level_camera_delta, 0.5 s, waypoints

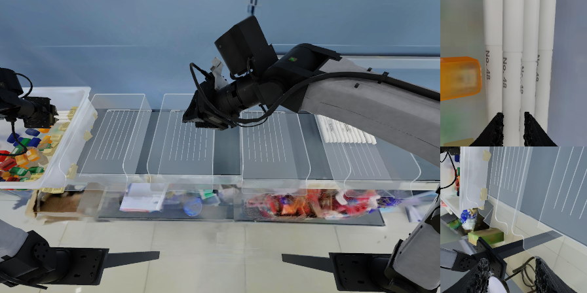R -68 339 260, -77 64 7, 64 76 14, 37. L -620 525 422, -26 85 46, 0 -48 88, 18. Camera 560, -1 87 49, 100 1 0

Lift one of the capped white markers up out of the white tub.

R500500500500500500499 L497480496500500500487
